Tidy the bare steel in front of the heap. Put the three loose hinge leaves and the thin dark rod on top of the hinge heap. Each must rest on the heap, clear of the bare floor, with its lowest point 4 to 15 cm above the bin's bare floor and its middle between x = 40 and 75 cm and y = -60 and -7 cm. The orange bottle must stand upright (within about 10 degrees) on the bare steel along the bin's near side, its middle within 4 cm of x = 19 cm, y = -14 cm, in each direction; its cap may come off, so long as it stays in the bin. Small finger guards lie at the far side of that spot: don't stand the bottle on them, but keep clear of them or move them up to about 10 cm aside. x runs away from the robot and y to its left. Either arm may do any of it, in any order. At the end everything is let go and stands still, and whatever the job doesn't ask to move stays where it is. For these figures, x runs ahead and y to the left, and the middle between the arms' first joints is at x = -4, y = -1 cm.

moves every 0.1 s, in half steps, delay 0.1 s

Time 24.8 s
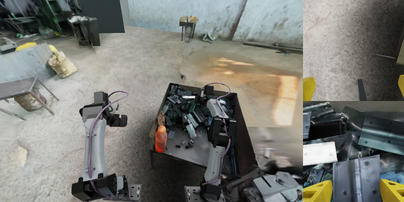C545 R600675427511571569599501483053 L448636349501590543600500499095

R517502515
R516494513
R515492511504504498490
R515492511
R515492511504504498516
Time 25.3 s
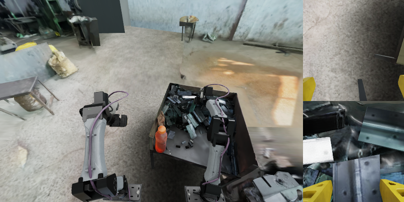C545 R600677427511572568599501483053 L448636349501590543600500499095

R515490511504504498516
R515488511504504500514
R515488511
R515492509
R514496507
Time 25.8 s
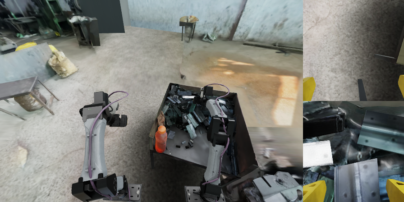C545 R601676428511571570598501482067 L448636349501590543600500499095

R510502503
R504504500
hold
hold
hold
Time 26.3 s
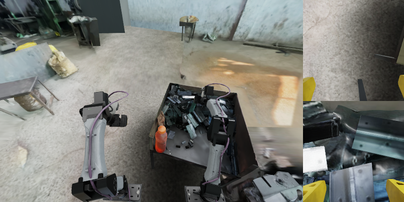C545 R602676429512571570598502481067 L448636349501590543600500499095

R493480483497498499500
R490458470497496499500
R463448437496478500500
R437434409497460499500
R415438397497442499507
R404446408502430499507
R398474419502424499507
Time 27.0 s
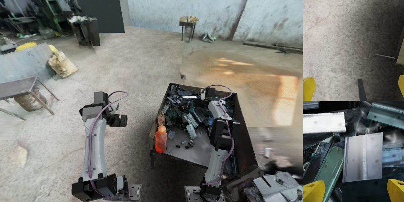C545 R594671415499575567600501499074 L448636349501590543600500499095

R392504417497420499500
R391514413496420500506
R390508411497418499500
R385496409500416500506
R380492408502416499500
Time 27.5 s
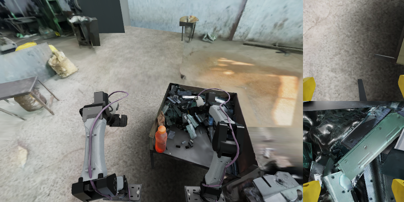C545 R579678401473578556592503540082 L448636349501590543600500499095

R381496404500416500505
R383502399497416499500
R383510392497416499505
R382516386497418499500
R382532380498422501500
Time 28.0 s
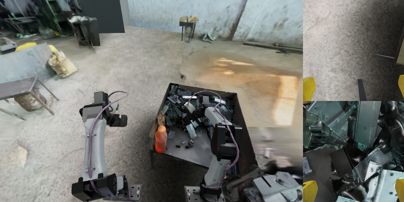C545 R561682387454581536564502577089 L448636349501590543600500499095

R382542380498428501500
R399546395499444503500
R415540414502456504500
R439522441507470506500
R453508459509478507500
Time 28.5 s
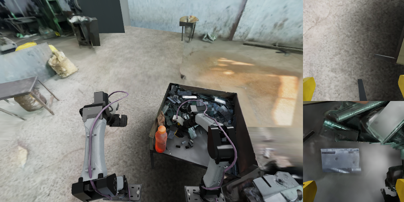C545 R544696369448584515536506593089 L448636349501590543600500499095

R465490473510484509500
R475480480509488507500
R481476484507490508500
R482476482506492508500
R482480477503492507500
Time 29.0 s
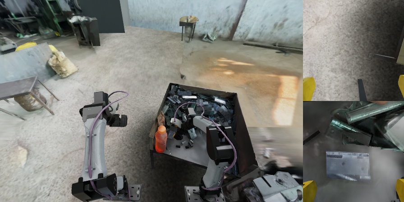C545 R542697369447583516533503594089 L448636349501590543600500499095

R482480477501492508500
R484482481500492506500
R488488486500494504500
R495498487
R500504489
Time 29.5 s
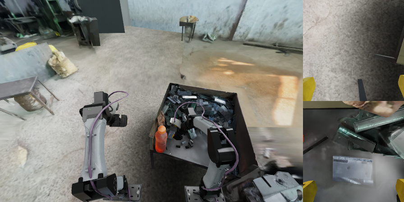C545 R539694367444581516530501595089 L448636349501590543600500499095

R501504493
R501502497
hold
hold
hold
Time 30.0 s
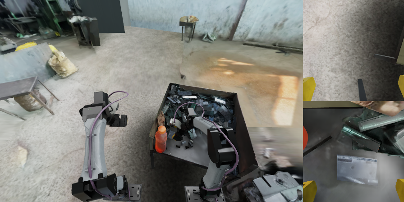C545 R539694366444581515529503596089 L448636349501590543600500499095

hold
R493518505
R484534509500502500500
R486532508
R486542512500504500505
R489546515499506498505
R489552515497506499500
R492542512
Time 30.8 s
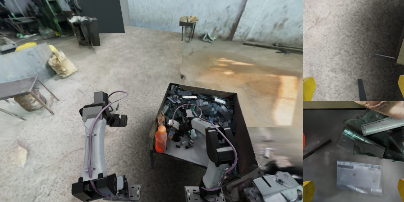C545 R536698366443581515529502596093 L448636349501590543600500499095

R498538512
R503536512
R502540510
R503538507
R503536507
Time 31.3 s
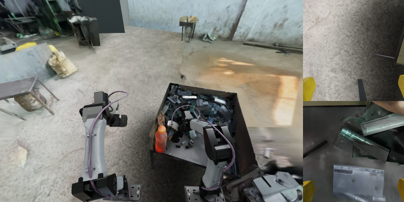C545 R535702366443581515529502596093 L448636349501590543600500499095

R503534507
R503534507
R504536505
R502532506497504497460
R502528506498504496460
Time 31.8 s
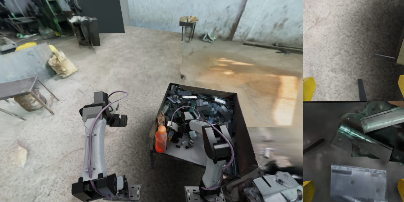C545 R535704367443581516529502596077 L448636349501590543600500499095

R502524506498504496460
R504524505498504496460
R504522505497504497460
R504522505497504497473
R504520505497502497491
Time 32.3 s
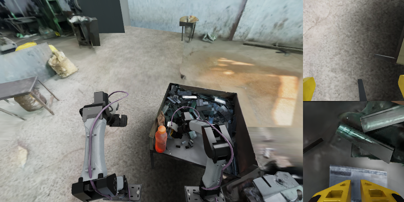C545 R535705367443581516530502595000 L448636349501590543600500499095

R503514503
R503514503
R503514503
R503514503
R503512503
R503512503
R503514503
R503514503
R503512503
R503514503
R503512503
R503514503
R503512503
R503512503
R503512503
R503512503
R503494501
R502476499
R504470498498500496530
R504464498499500498530
R502464499502500499540
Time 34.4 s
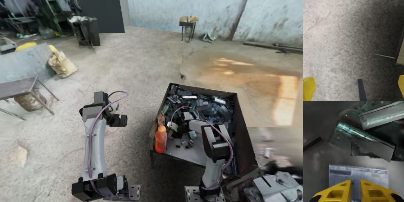C545 R536705367444582515531504595029 L448636349501590543600500499095

R499466503503500501540
R500466504504500500540
R500466506506500500531
R498468505505500502516
R498466505505500502506
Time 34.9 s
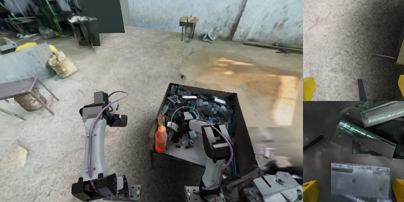C545 R536705366445582514531505595088 L448636349501590543600500499095

R498468505505500502500
R496472506505500502500
R497484503
R499508498
R498522496
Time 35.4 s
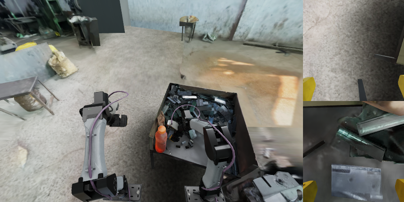C545 R536701367445582517531502595088 L448636349501590543600500499095

R498526496
R498532496
R498538494
R500544494
R499544492
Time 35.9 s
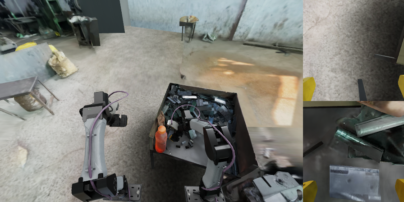C545 R536701368444581518531500595088 L448636349501590543600500499095

R499546492
R501548491
R500544489
R500540489
R500534489
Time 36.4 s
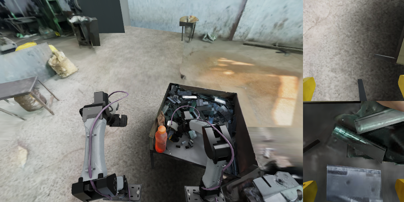C545 R536703368444581518531500595088 L448636349501590543600500499095

R499532492
R501532491
R500532489
R500530489
R500518494
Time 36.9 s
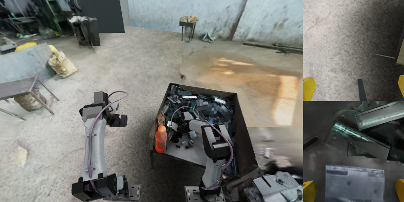C545 R536706367444581517531502595088 L448636349501590543600500499095

R498510496
R500510494
R501510493
R503510492
R503510492
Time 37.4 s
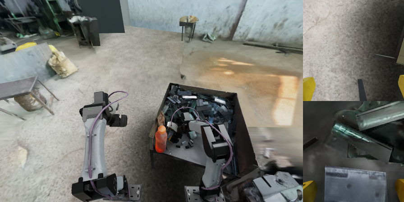C545 R535706368443580517531501595088 L448636349501590543600500499095

R503510492
R503510492
R503510492
R504508494
R504508494
R503510492497500497460
R504508494497500497460
R505508491497500497460
R505508491497500497460
R506506493497500497460
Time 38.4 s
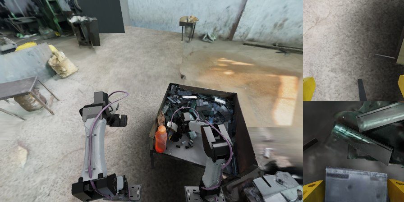C545 R535706368443580517531501595068 L448636349501590543600500499095

R505506491497500497460
R505508491
R505506491
R506506493
R506506493
R505506491
R505506491
R505506491
R505506491
R505508491
R506506493
R505508491
R506506493
R505506491
R505492491
R506478493
R512446497497504497490
R516414502499508498490
R536374520501526502490
R550336542509542507490
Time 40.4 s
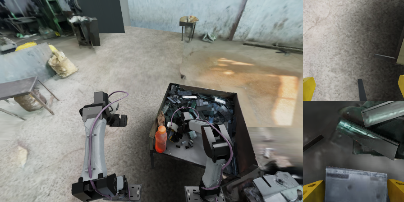C545 R536704364445583512533508594068 L448636349501590543600500499095

R574322576519562510490
R592326592523574510490
R607358597521582509490
R617382601518588508490
R626394606522592506490
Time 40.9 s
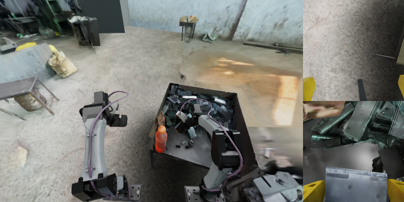C545 R553686376455582535570508571068 L448636349501590543600500499095

R632394617528594504490
R637392623534594503490
R641396628538594502490
R645400627537588500490
R647400626538584497490
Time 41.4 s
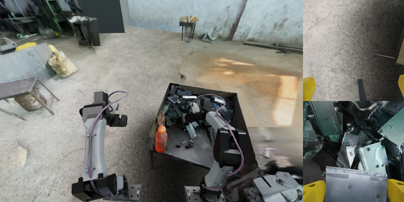C545 R577681392483582555597505523068 L448636349501590543600500499095

R648392625542574496490
R650386623545566494490
R650384618546556492490
R651384615547548489490
R636388604546538490490
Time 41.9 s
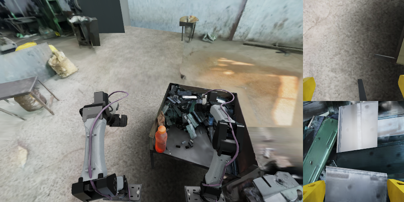C545 R602677411509576564599502485068 L448636349501590543600500499095

R620394593543528489490
R594414576537520491490
R574430565531514492490
R552446548525508492490
R538450541523506493490
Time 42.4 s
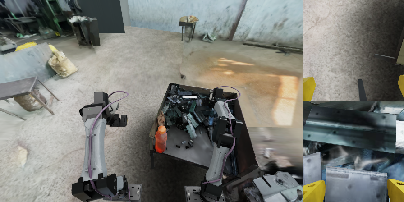C545 R617677423518572568596501473068 L448636349501590543600500499095

R532456530521504494490
R530464525517504495490
R529468523516504496490
R528472521514504497490
R527474519514504497490
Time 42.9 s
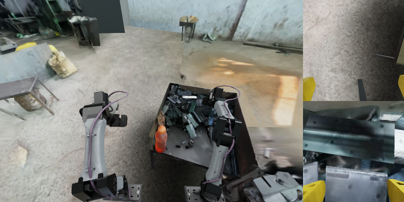C545 R618677424519570569596501473068 L448636349501590543600500499095

R527476517514504497490
R527476517514504497515
R525476518512504497515
R526476515512504497514
R521470515512504497500
